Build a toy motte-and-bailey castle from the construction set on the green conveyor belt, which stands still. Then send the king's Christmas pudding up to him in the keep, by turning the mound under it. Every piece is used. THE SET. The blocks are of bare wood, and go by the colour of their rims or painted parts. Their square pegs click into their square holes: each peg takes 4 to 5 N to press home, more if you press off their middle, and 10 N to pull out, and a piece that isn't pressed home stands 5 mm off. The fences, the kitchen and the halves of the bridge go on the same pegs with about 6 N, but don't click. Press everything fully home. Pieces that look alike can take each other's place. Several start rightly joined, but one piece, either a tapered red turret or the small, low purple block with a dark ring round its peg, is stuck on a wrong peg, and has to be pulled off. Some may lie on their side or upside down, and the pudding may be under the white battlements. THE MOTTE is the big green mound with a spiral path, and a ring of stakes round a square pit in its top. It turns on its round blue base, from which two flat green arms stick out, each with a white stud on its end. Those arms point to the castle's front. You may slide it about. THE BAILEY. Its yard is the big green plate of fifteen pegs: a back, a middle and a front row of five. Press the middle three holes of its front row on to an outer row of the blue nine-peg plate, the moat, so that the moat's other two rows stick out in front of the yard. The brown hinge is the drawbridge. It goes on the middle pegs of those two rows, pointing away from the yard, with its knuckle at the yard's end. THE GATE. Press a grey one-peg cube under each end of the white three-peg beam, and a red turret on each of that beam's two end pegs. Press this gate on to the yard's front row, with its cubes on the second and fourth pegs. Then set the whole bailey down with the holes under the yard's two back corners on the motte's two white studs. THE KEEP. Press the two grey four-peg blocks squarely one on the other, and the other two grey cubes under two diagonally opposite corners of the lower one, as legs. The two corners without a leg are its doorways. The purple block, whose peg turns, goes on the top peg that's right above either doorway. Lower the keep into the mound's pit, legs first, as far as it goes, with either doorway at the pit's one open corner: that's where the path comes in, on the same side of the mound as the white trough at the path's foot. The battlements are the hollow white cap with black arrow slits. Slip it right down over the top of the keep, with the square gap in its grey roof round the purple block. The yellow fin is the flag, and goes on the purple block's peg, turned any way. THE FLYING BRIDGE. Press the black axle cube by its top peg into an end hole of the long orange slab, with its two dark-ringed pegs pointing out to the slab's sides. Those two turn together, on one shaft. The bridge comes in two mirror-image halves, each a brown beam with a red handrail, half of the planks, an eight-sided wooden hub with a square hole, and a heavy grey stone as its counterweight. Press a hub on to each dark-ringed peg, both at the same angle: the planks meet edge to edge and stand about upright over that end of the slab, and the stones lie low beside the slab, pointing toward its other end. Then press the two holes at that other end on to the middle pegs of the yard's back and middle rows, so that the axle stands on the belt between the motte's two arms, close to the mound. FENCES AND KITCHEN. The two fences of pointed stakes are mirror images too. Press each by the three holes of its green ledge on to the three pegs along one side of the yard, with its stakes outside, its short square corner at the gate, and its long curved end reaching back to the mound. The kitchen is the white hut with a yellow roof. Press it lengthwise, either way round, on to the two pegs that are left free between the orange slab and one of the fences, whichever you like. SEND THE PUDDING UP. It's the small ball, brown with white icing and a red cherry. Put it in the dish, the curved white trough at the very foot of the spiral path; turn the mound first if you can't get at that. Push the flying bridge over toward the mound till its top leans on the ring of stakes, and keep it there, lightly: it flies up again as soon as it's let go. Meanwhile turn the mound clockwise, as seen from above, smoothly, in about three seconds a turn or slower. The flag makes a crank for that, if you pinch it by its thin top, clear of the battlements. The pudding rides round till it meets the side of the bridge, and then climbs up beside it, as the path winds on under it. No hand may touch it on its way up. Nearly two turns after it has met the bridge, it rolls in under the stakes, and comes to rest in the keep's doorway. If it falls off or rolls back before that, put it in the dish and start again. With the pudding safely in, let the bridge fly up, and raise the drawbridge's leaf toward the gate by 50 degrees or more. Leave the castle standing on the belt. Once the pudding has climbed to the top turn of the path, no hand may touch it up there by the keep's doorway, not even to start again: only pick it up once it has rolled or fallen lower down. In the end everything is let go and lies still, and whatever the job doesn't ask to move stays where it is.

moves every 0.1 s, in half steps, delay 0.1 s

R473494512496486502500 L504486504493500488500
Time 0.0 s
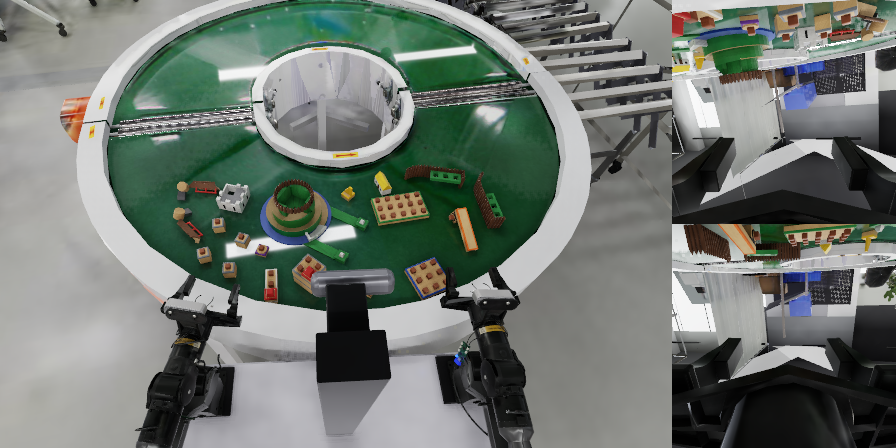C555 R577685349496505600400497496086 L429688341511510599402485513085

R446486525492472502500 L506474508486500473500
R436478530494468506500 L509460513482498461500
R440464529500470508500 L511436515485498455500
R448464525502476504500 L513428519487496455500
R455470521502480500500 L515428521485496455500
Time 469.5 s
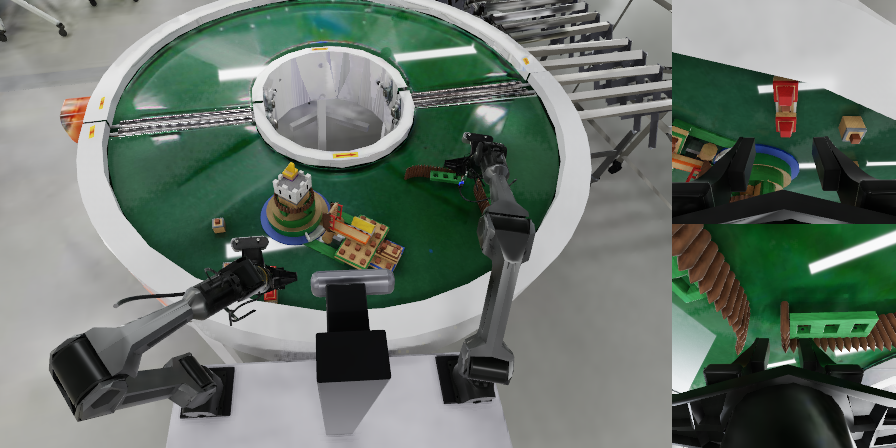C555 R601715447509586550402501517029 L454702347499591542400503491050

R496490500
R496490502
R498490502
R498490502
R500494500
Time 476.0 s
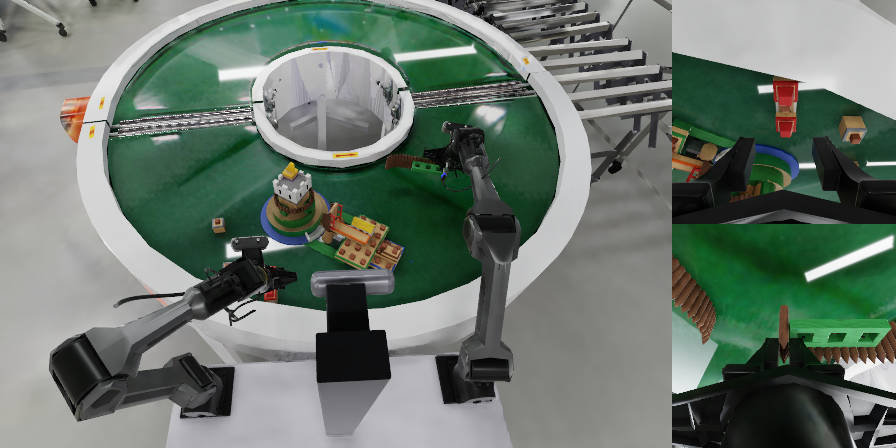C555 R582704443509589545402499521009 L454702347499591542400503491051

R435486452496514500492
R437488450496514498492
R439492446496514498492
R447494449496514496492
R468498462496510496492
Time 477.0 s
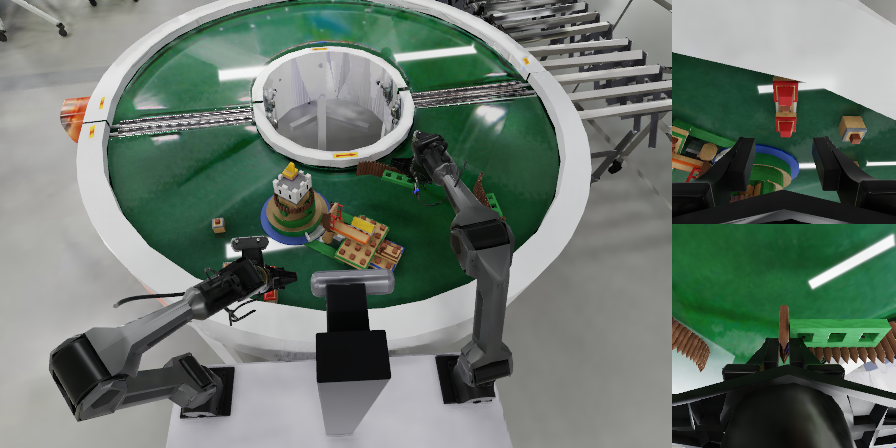C555 R559700426514591540406499534009 L454702347499591542400503491051

R497506486498506494492
R501506486498504494492
R501508488498504492492
R501508486498504492492
R501508486498504492492
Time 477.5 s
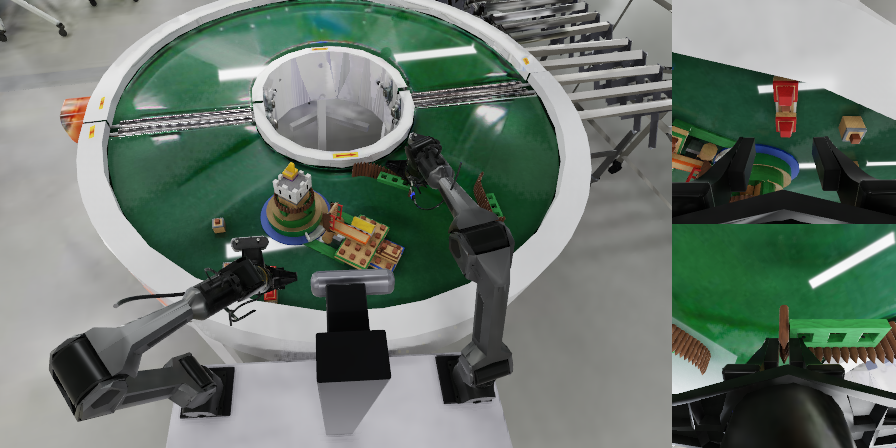C555 R555699423514590540407499536009 L454702347499591542400503491051

R507508490498504492492
R510510497498504492492
R514510499498502492492
R514510499498502492492
R514510499496502492492
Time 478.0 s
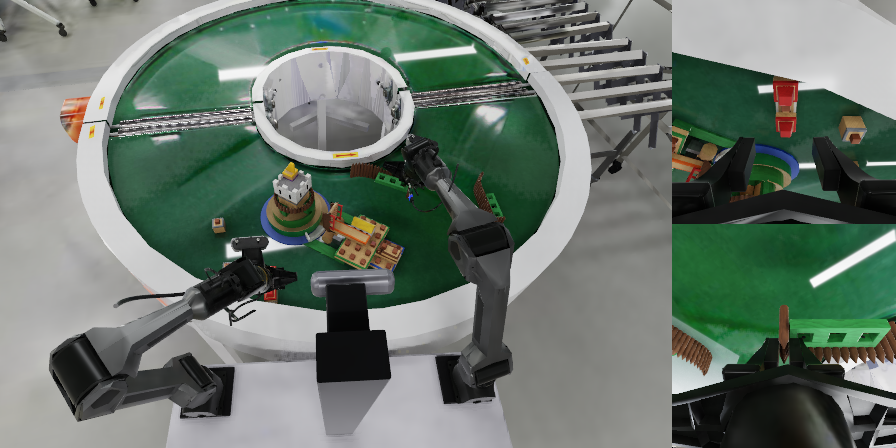C555 R554699421515590540407499537009 L454702347499591542400503491051

R514510499498502492492
R514510499498502494492
R514510499498502494492
R514510501498502492492
R514510501498502494492
R514510501498502494492
R514510501498502492492
R514510501498502492492
R495508478498504492492
R477506455500508492492
R463506438500510492492
R475506454500508492492
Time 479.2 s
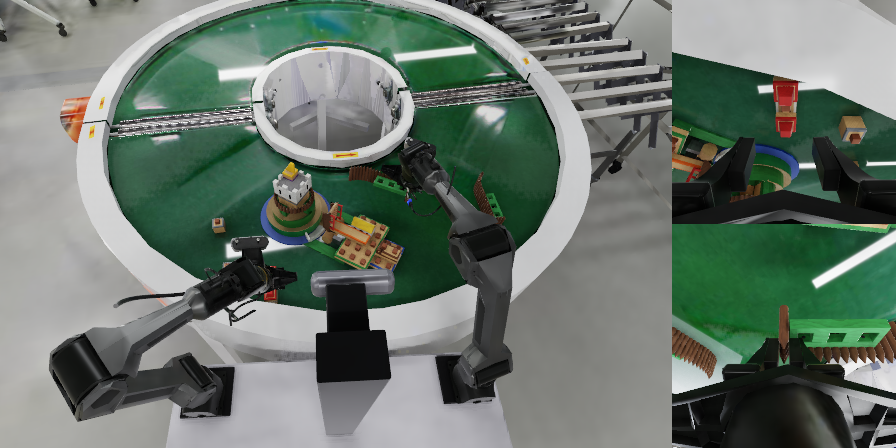C555 R551698417517590540408500539009 L454702347499591542400503491051

R481512455502508492492
R485518447503510490492
R483520441505512488492
R487518455505510490492
R495530474505506490492
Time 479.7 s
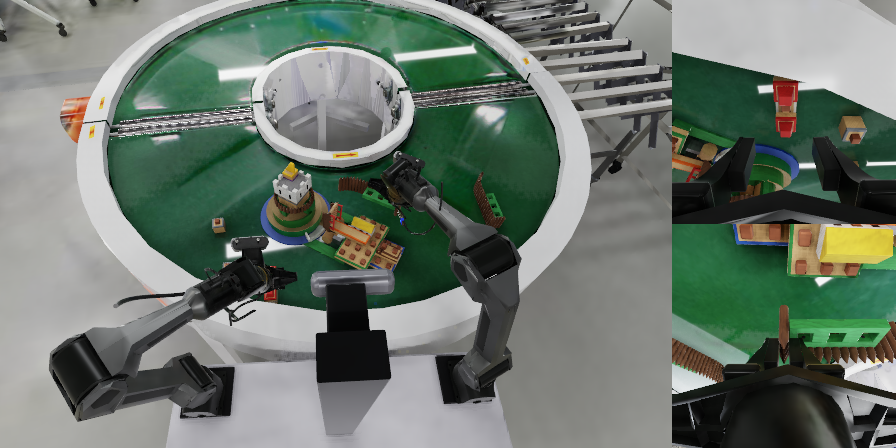C555 R543698404519589541410499544009 L454702347499591542400503491051

R507540486503504490492
R513546491501504488492
R512544493501502488492
R512538497501502488492
R512534499501502488492
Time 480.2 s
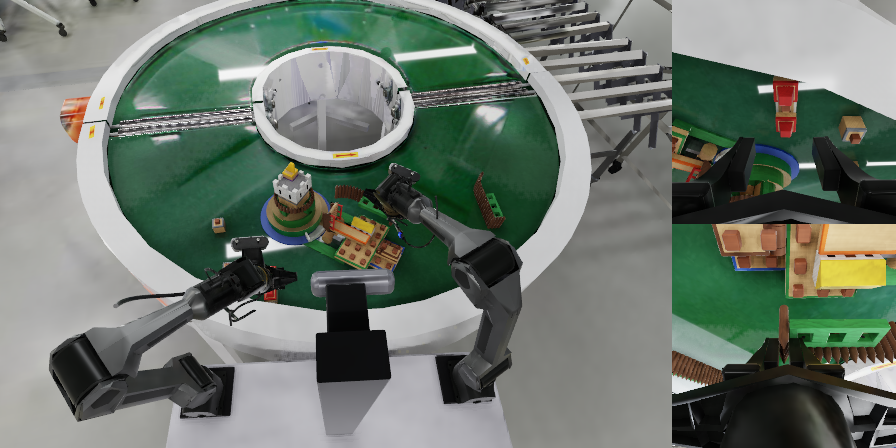C555 R541703400520588542411498546009 L454702347499591542400503491051

R512532499501502488492
R514532497499500488492
R514534495499500488492
R514532497499500488492
R516524499499500488492
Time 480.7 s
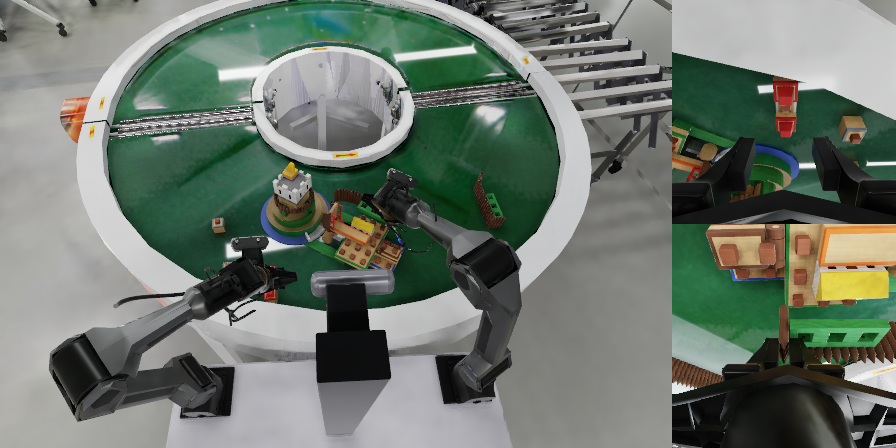C555 R540706398520588543412497547009 L454702347499591542400503491051

R516520503499500488491
R518518503499500486491
R518518503499500486491
R518518501497500486491
R518518501497500488491
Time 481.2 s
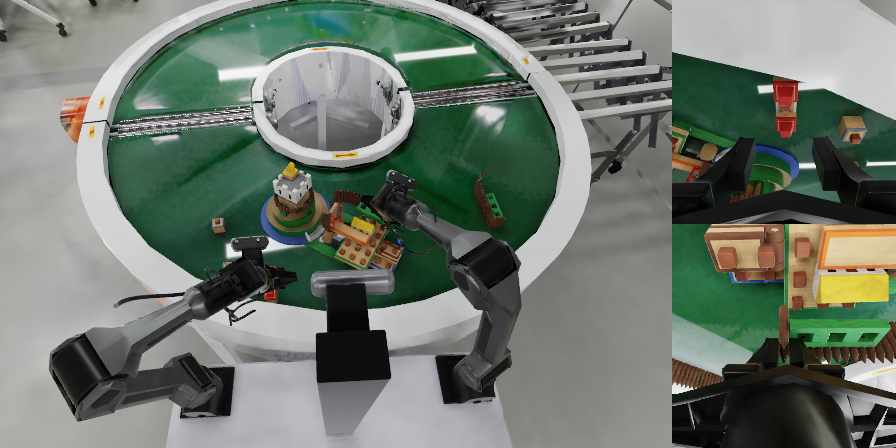C555 R540707398520587544412497547009 L454702347499591542400503491051

R518518501497500488491
R518518501497500488491
R518518501497500488491
R518518501497500488491
R518518501497500488491
R514518499497502490491
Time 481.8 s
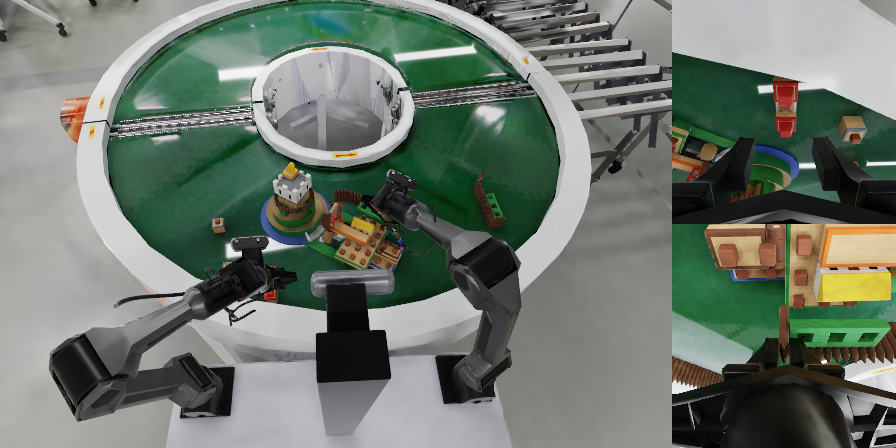C555 R540707399521587545411498546009 L454702347499591542400503491051

R510514497496502494491
R508510496496502496491
R508510496
R508510496
R508508496
R508508496
R508510496
R508510496
R508508496
R508508496
R508510496
R518518493494504492491
R529528488493508486491
R527526488493508488491
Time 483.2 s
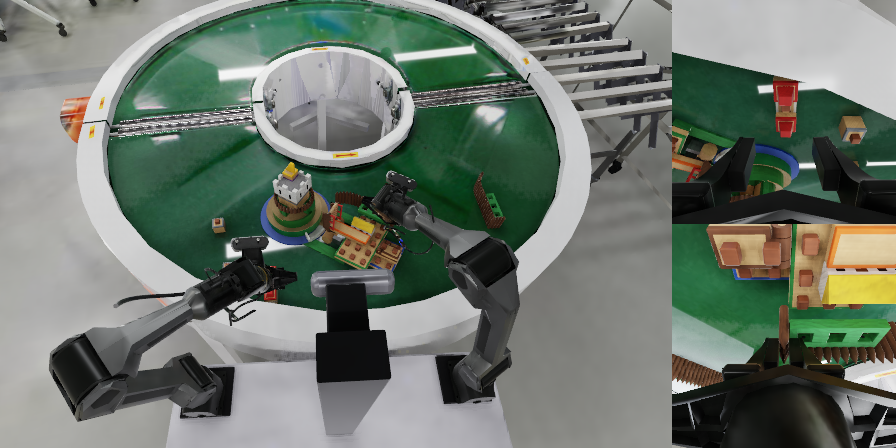C555 R541708399523587544411500546009 L454702347499591542400503491051

R519518491495506490491
R502502498498500498491
R492490504502496504491
R492490504
R494492502
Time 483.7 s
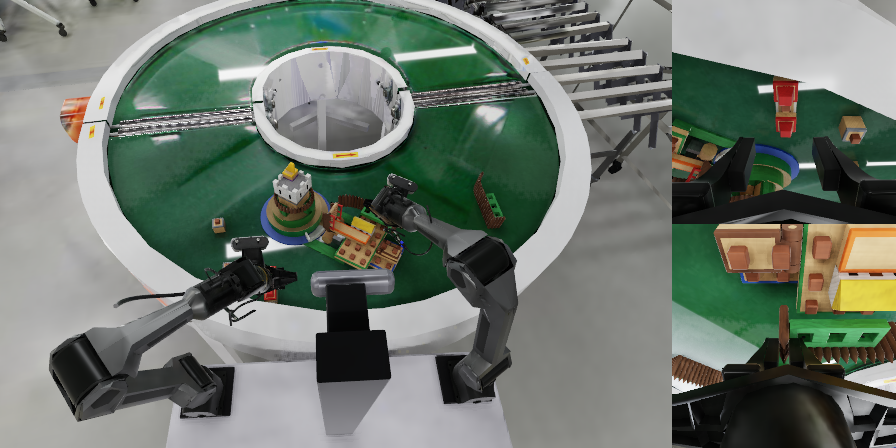C555 R543710398526587543412503547009 L454702347499591542400503491051

R496494502
R498494502
R498494502
R498494502
R498494502
R498494502
R498494502
R498494502
hold
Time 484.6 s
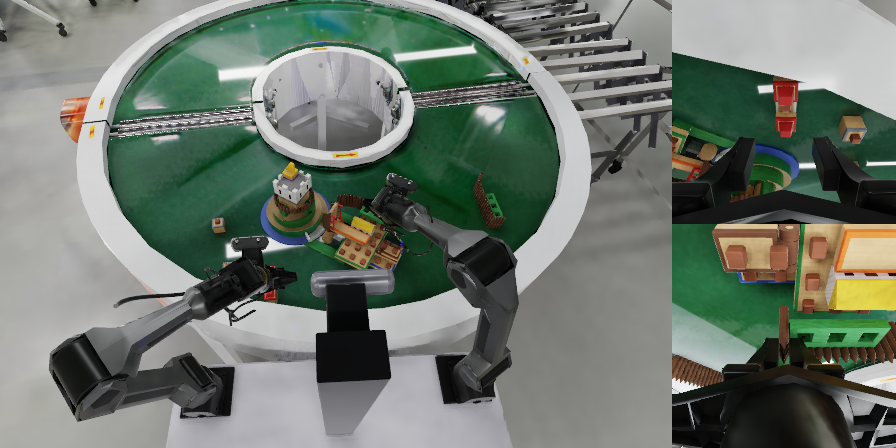C555 R542709398525587543411502546009 L454702347499591542400503491051

hold
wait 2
R502504498496500500491
R502508498494500502491
R504512498
R504516498
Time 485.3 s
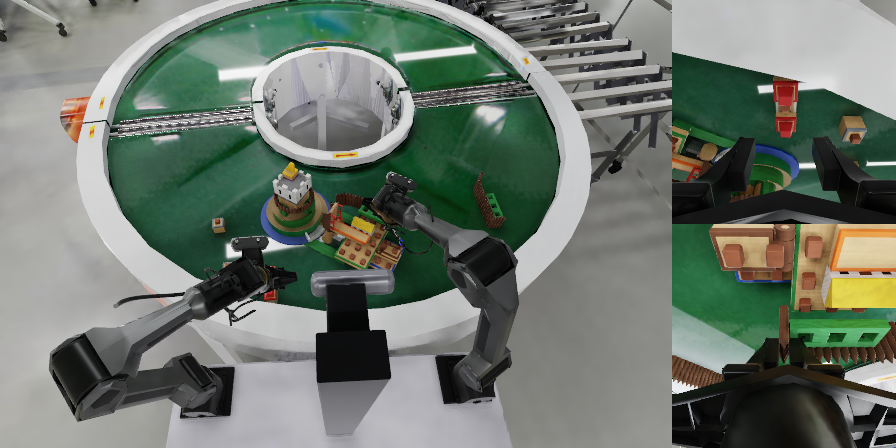C555 R541709399523588543411501546009 L454702347499591542400503491051

R504520498
R502524498
R502530498
R502534498
R498532498
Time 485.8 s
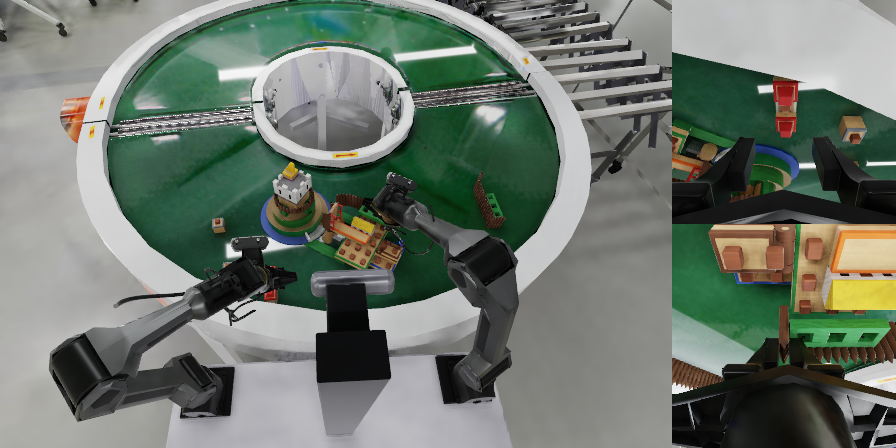C555 R541710399523588542411501546009 L454702347499591542400503491051

R494528498
R492524498
R494520498
R496516500
R500514500
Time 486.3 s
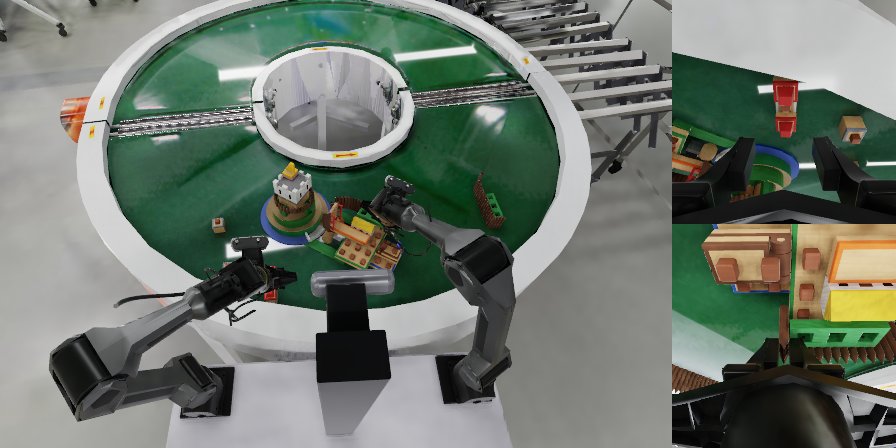C555 R540712398523588541412501547009 L454702347499591542400503491051

R500514500
R500514500
R500514500
R500514500
R500514500
R500512500
R500508498
R500504498
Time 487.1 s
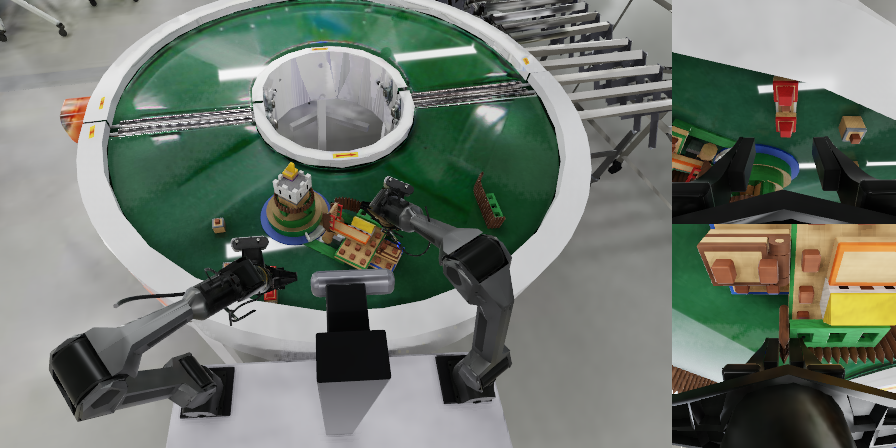C555 R540714399523588542411501546009 L454702347499591542400503491051

R502504498
R502504498
R502504498
R502504498
R502504498
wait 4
R498500498
R498498496
R498500496
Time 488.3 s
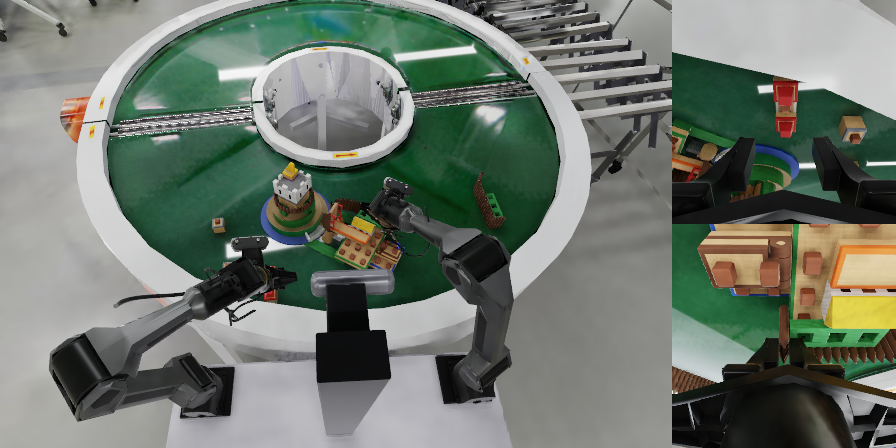C555 R540714398523588541411502546009 L454702347499591542400503491051

R498502498
R498504498
R500504500
R500506498
R500506498
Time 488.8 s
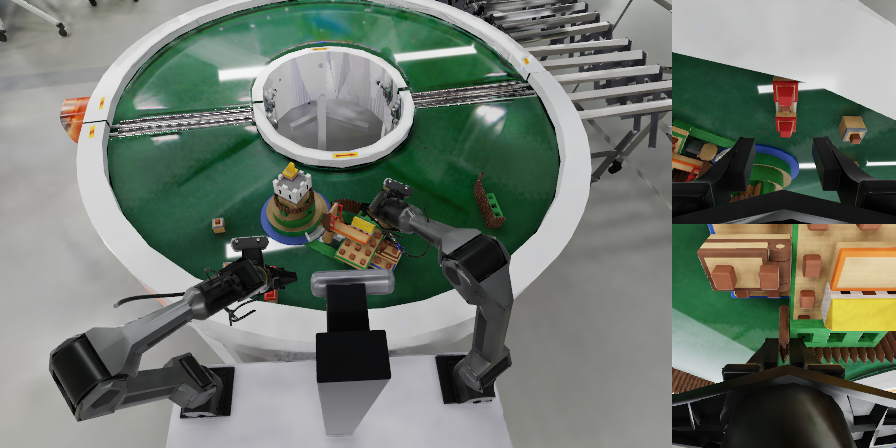C555 R540715398524588541412502547009 L454702347499591542400503491051

R500506498
R500508496
R500506494
R498504494
R496502494
